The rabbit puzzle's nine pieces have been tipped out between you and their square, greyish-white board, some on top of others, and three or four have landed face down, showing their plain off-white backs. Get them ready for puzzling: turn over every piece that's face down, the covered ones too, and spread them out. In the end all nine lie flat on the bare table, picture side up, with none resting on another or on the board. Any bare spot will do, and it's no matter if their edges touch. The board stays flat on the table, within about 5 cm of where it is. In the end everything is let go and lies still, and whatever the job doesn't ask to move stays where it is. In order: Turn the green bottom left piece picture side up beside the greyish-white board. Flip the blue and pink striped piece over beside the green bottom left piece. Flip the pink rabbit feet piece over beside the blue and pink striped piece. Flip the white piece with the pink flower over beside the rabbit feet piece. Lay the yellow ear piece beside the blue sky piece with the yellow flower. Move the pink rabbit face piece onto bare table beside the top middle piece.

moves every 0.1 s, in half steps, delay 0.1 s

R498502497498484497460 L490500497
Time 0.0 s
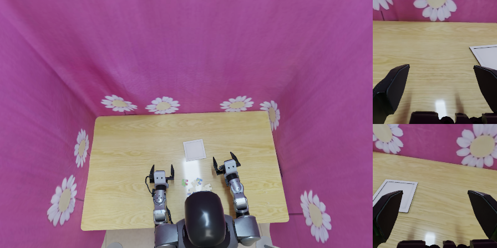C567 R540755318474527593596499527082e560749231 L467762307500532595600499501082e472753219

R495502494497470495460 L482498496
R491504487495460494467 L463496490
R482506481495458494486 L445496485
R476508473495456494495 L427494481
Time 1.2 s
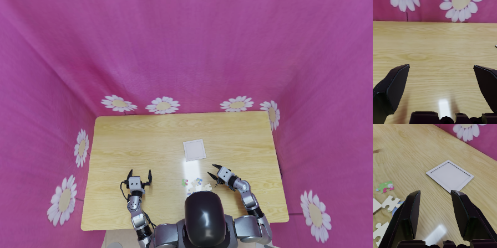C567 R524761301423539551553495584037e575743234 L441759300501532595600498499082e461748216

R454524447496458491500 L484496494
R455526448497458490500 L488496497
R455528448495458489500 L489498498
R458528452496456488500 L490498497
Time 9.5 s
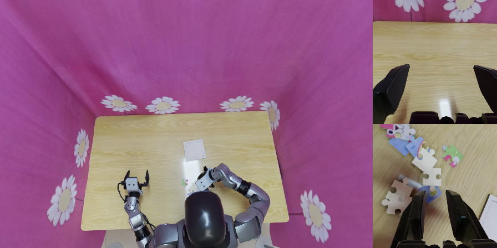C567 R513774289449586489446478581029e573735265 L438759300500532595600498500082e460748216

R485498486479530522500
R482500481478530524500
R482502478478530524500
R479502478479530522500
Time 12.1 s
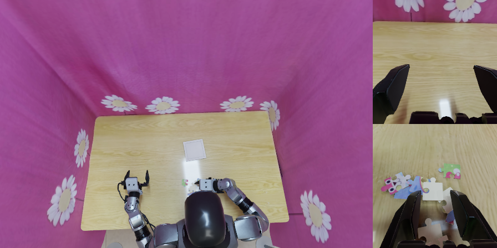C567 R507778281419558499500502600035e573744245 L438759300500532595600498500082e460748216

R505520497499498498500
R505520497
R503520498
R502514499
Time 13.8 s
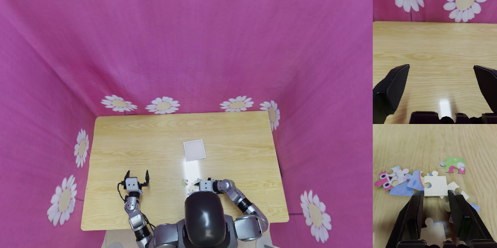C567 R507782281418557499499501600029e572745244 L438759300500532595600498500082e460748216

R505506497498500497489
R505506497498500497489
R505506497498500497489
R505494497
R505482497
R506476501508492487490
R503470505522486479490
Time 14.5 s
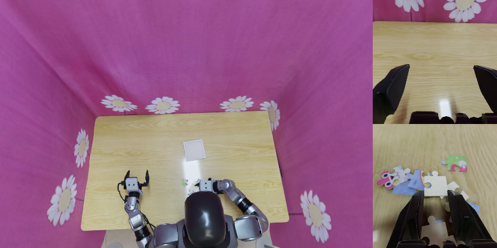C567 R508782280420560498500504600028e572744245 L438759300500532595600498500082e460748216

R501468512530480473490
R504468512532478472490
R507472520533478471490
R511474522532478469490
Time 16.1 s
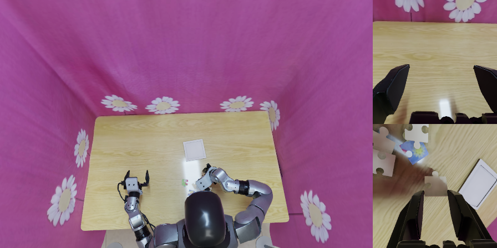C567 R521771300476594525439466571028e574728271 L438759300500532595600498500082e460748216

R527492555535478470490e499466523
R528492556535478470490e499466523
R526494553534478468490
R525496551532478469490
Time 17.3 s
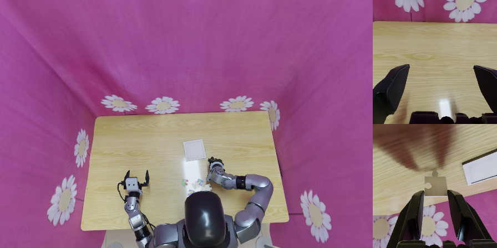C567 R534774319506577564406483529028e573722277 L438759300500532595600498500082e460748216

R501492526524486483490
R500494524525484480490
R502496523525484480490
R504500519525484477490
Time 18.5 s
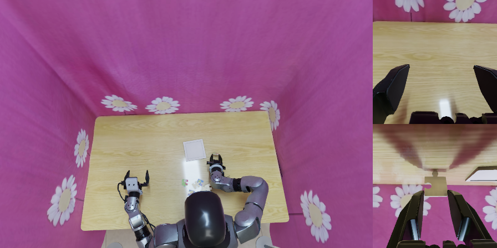C567 R535775324508555583400501509028e569726277 L438759300500532595600498500082e460748216

R501500502499500498514
R501500502499500498509
R502498503500500500505
R499494506
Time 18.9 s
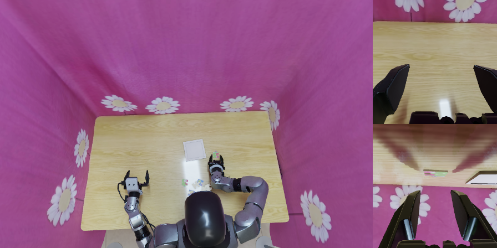C567 R535776324509556583400504508037e569726277 L438759300500532595600498500082e460748216

R499494506
R498494504
R498488504
R498482504
R496484498488506511500
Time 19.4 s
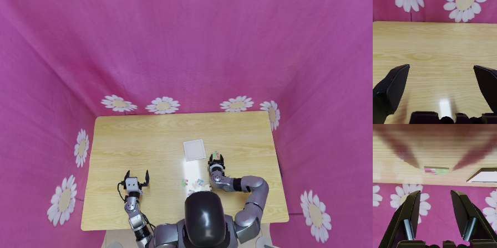C567 R535775324509555583400503508037e570725277 L438759300500532595600498500082e460748216

R498490494475512520500
R496494488465516527500
R491496484462514530500
R488496477462514530500
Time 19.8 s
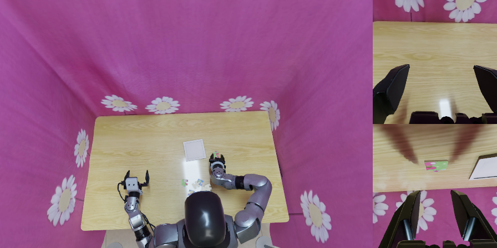C567 R536773324508566574401494516037e572722277 L438759300500532595600498500082e460748216

R489496474462514530500
R486496471462516530500
R487496468463516531500
R484496464463516531500
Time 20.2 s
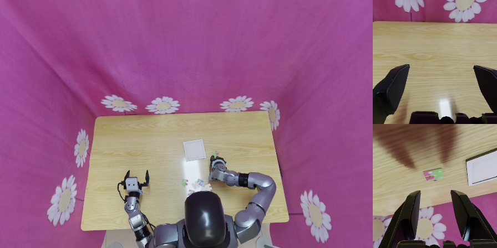C567 R535773319503582557405483528037e575718277 L438759300500532595600498500082e460748216

R485496462463514531500
R483500456462514530500
R485500454462516530500
R483500453463516531500
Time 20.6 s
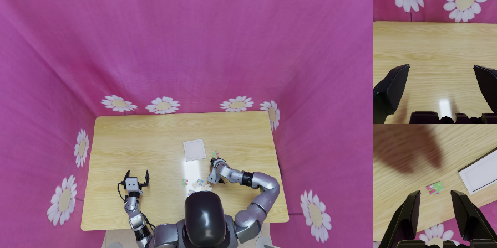C567 R534773313492592538412475542037e578716275 L438759300500532595600498500082e460748216

R485498452463516531500
R485498452463516531500
R482498451463514531500
R483500453463514531500
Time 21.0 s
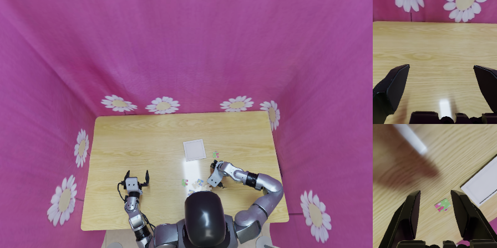C567 R532774305479596519422472556037e581716273 L438759300500532595600498500082e460748216

R483502453463516531500
R486502456462518530500
R486502456462518530500
R488502459463516531500
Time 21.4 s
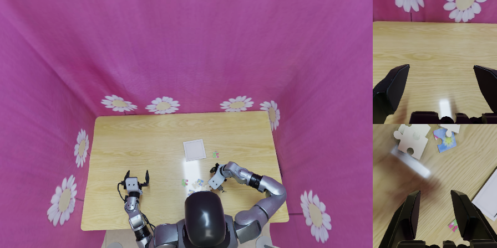C567 R530775296464593501433474569037e583716270 L438759300500532595600498500082e460748216

R489502461463516531500
R489502464463516531500
R488502467463518531500
R490500480476512522500
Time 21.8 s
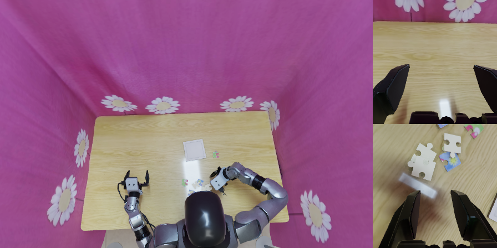C567 R529776289449585485444480580037e585718267 L438759300500532595600498500082e460748216

R488500484476512522500
R490500483475512523500
R493502483475512520500
R495502486475510520500
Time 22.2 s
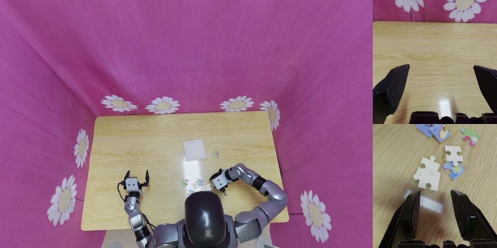C567 R528777286438575478452486587037e585721265 L438759300500532595600498500082e460748216

R493502487474512521500
R493502487475512520500
R496504491472514523500
R495506494468514528500
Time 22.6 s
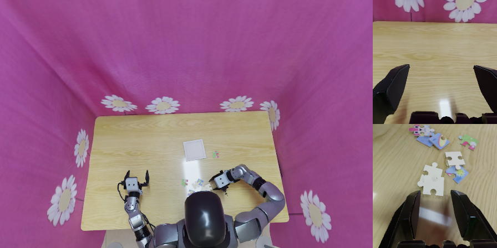C567 R527779284429565472459494591037e584725264 L438759300500532595600498500082e460748216

R498504497476512522500
R501500502488508511500
R503496500
hold
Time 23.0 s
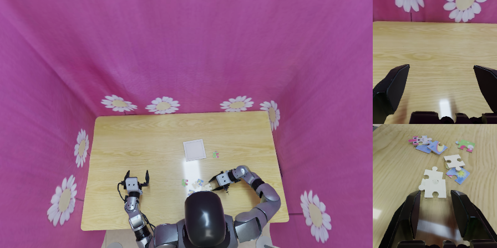C567 R527780284422554469464501593037e581729264 L438759300500532595600498500082e460748216

hold
hold
hold
hold
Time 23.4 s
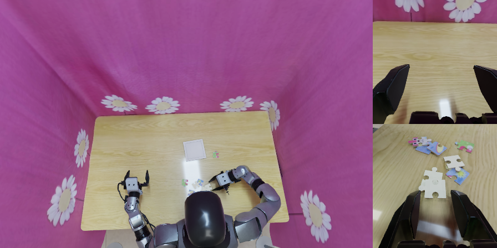C567 R527779283421553469464501593037e581729264 L438759300500532595600498500082e460748216

R500508500
R500514500
R501518502
R503520498
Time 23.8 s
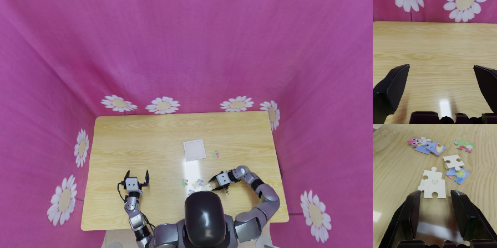C567 R526780284420552470465501594037e580730264 L438759300500532595600498500082e460748216

R502516496
R502518496
R502518496
R502516496
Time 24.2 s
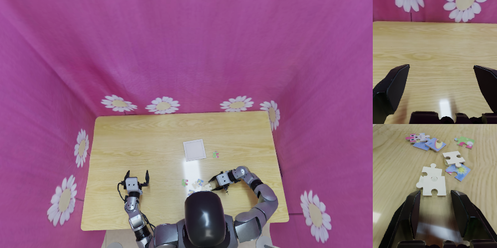C567 R526782284420552470466501594037e579731264 L438759300500532595600498500082e460748216

R503510498
R503508498
R502508496
R503508498
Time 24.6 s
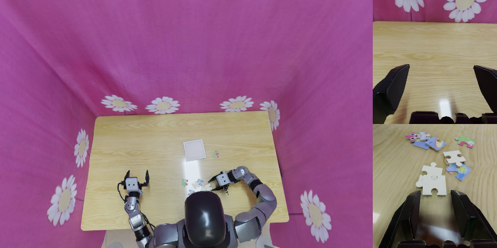C567 R526783284420552470465500594037e578732264 L438759300500532595600498500082e460748216

R502508496
R502508496
R502506496
R502506496499500498480
R502506496499500498480
R502506499499502498487
R502506499499502498489
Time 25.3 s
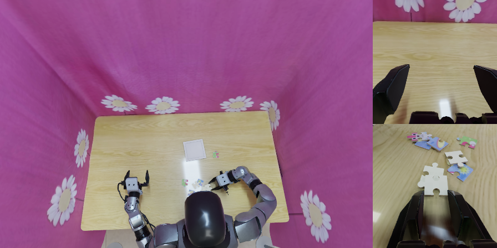C567 R526783283420552469464501593028e578732264 L438759300500532595600498500082e460748216

R502506499499502498489
R502506499499502498489
R502494499
R502484499
R501476502511498487490
R500470503522492479490
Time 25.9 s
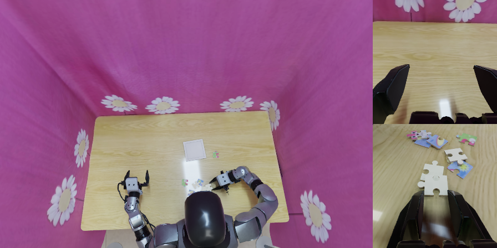C567 R527782284421554470465502594028e580730264 L438759300500532595600498500082e460748216

R499470508528488470490
R497472512529488469490
R502476520529488469490
R507478524531488468490
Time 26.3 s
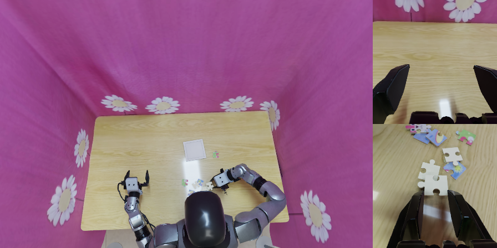C567 R528778286434571475460494591028e584722265 L438759300500532595600498500082e460748216

R511478532531488468490
R514480537531488468490
R518482542531488468490
R521484546531488468490
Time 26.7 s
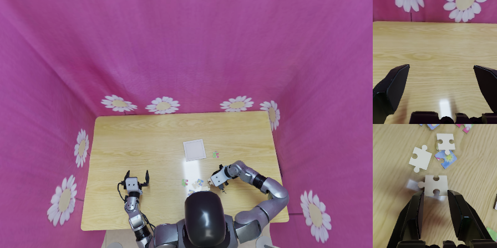C567 R530774292451586486452487587028e585716268 L438759300500532595600498500082e460748216

R523486550531488468490
R524488554531488468490
R522490555533488467490
R524490557533488467490
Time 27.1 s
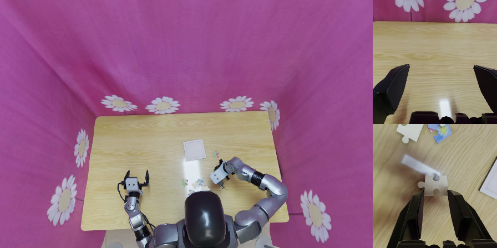C567 R535772300470595499444483581028e583713271 L438759300500532595600498500082e460748216

R525490559533488467490
R524492561533488467490
R525494563533488467490
R527494565533488467490
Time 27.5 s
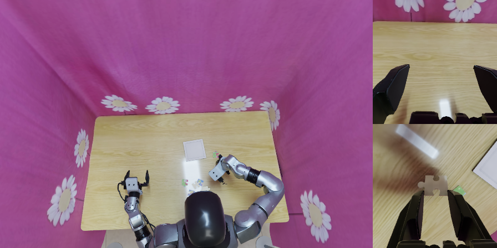C567 R539772309488598514434482573028e580712275 L438759300500532595600498500082e460748216

R527496562532488465490
R525496563534488466490
R524498561534490466490
R523496560534488466490
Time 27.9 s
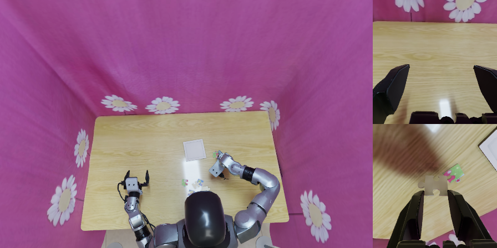C567 R543772318507595531426484566028e576713278 L438759300500532595600498500082e460748216

R521498556534488466490
R521498554534488466490
R512494538525492477490
R510494535525492477490
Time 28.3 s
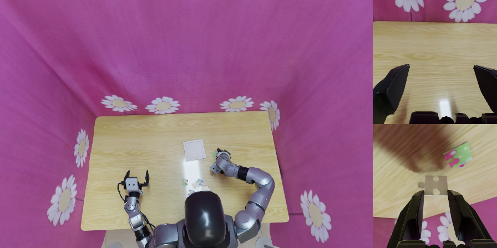C567 R547774326521586547420488558028e572715280 L438759300500532595600498500082e460748216

R509494533525490477490
R505496531524492478490
R507496527522492479490
R506500523522492479490
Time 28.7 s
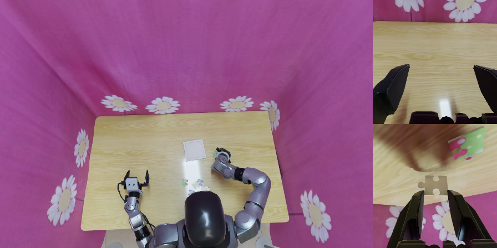C567 R548775330529576558416492554028e569718281 L438759300500532595600498500082e460748216

R506502523522492476490
R504498516516494484490
R503498515519494482490
R504502512522492479490
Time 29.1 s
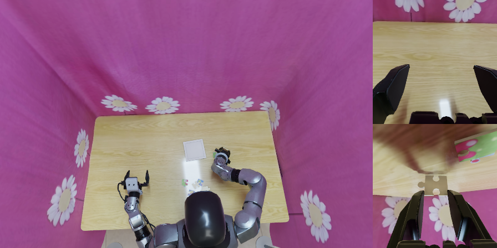C567 R549776332535567565414496550028e566721281 L438759300500532595600498500082e460748216

R502502513524492478490
R503496510516494484490
R500496507507496493490
R499496506
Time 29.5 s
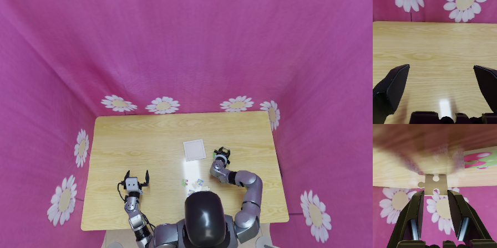C567 R550777333539557572412500548028e563724280 L438759300500532595600498500082e460748216

R496496505
R496494505
R496496505
R496496505
R498496504
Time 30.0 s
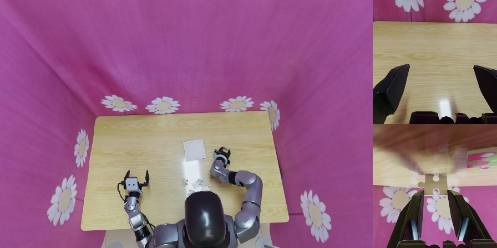C567 R550777333539556573412500548028e563725280 L438759300500532595600498500082e460748216

R497496502
hold
hold
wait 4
R500500500500500500514
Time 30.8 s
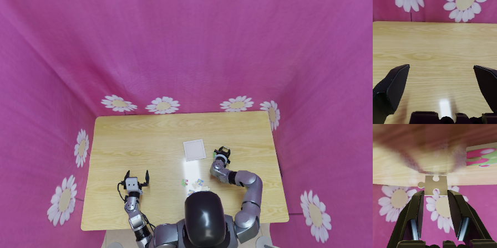C567 R550776334539556573412500547028e563724280 L438759300500532595600498500082e460748216

R500500500500500500509
R500500500500500500506
hold
hold
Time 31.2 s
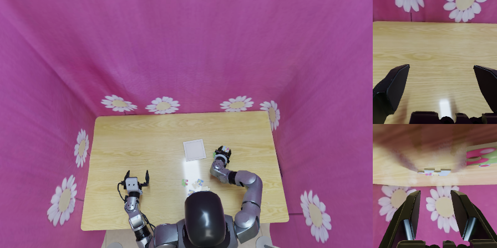C567 R550776334539556573412500547037e563724280 L438759300500532595600498500082e460748216

hold
R500494500
R500486500
R498486497489504513500
R497490492480510524500
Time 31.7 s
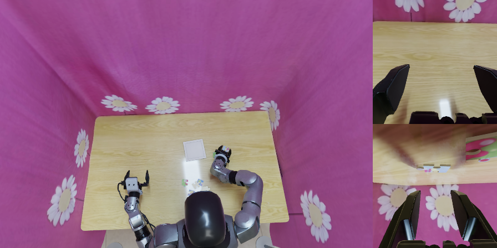C567 R550775334539556574412500547037e564723281 L438759300500532595600498500082e460748216

R493498480471514535500
R485500472469516539500
R477500465469516539500
R472500461470514541500
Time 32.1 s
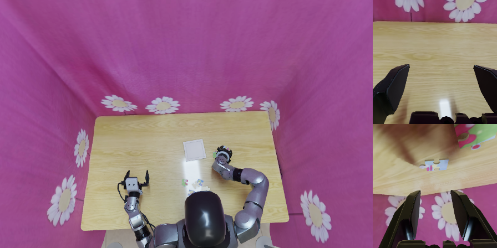C567 R550773332533571562416491554037e568719281 L438759300500532595600498500082e460748216

R472500454470514541500
R471500449470516541500
R465502441469516539500
R464502440469516539500
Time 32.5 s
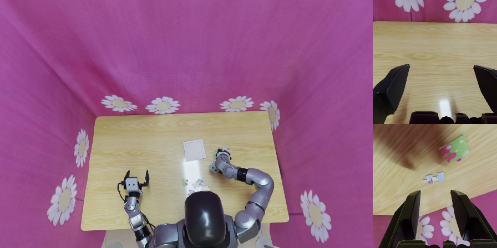C567 R546772325520586547424483563037e573717279 L438759300500532595600498500082e460748216

R463502435469516539500
R464502432469516539500
R461502429470516541500
R460500430470516541500
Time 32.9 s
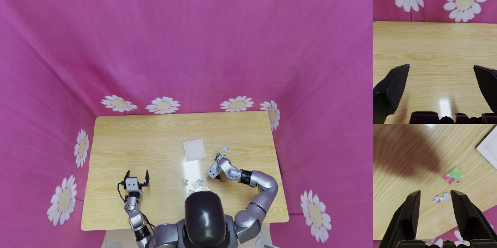C567 R541773314504595531435479573037e576717276 L438759300500532595600498500082e460748216

R458500432470514541500
R458500432470514541500
R461502432470514541500
R461500432472516540500
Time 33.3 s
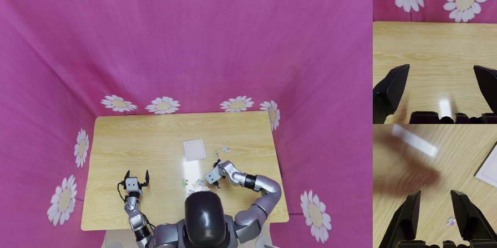C567 R535774303484598515447479582037e580719272 L438759300500532595600498500082e460748216

R462500436472516540500
R462502436472516540500
R465502441470514541500
R466502446472512540500
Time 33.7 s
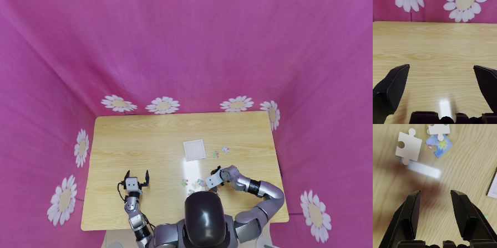C567 R530776292464593502460482590037e583722266 L438759300500532595600498500082e460748216

R476498463480508527500
R481500470481510526500
R481502470480510527500
R482504468478510528500
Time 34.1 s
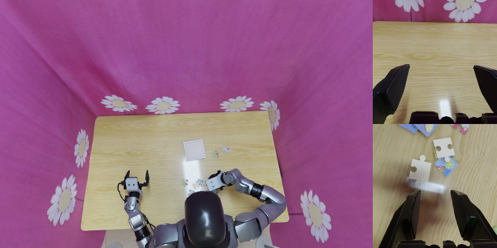C567 R526776286449586495468487594037e585725262 L438759300500532595600498500082e460748216

R483502473480508527500
R484502474481508526500
R485504476480508527500
R486502481484506522500
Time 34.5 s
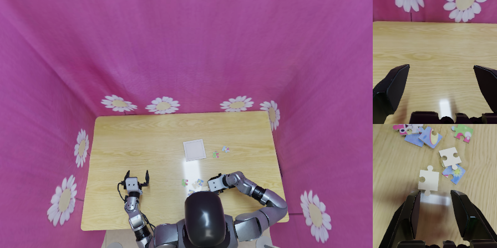C567 R525778283438578490474492596037e586727258 L438759300500532595600498500082e460748216

R487502482479508525500
R488504484475512530500
R491504484478510528500
R493500490486506518500
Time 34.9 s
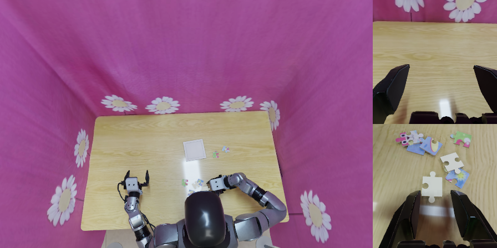C567 R523779281428568486480499598037e586729255 L438759300500532595600498500082e460748216

R494496492493502510500
R493496490495502506500
R493494490495502506500
R495494489494502505500
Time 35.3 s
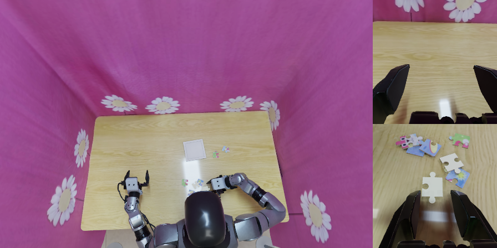C567 R523780281425565486481500598037e585730254 L438759300500532595600498500082e460748216

R494494492
R497498495
hold
hold
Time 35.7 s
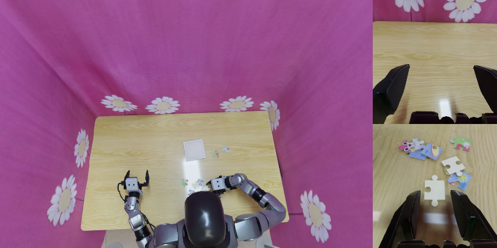C567 R523779280424563485482502598037e585730254 L438759300500532595600498500082e460748216

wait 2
R502508499499500506500
R502514499500500510500
R503518500498500511500
R506518501498500511500
R506514501499498508500
